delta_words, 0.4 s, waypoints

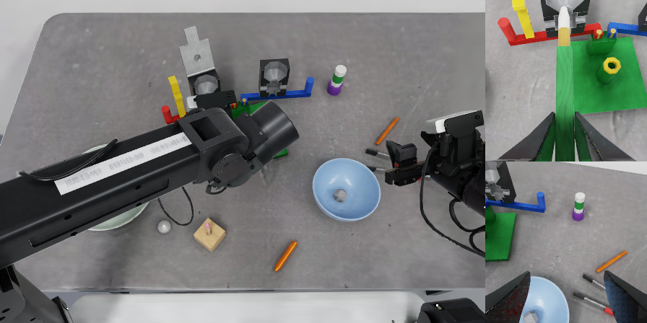R 271 496 294, -22 58 79, 96 0 27, 60. L -39 538 313, -14 77 62, 97 0 23, 14. Camera 713, 0 89 46, 100 0 0

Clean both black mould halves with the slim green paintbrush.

R right 1 up 2 away 1 tipaway 1 open 1 L left 6 up 1 away 20 tipaway 0 close 14
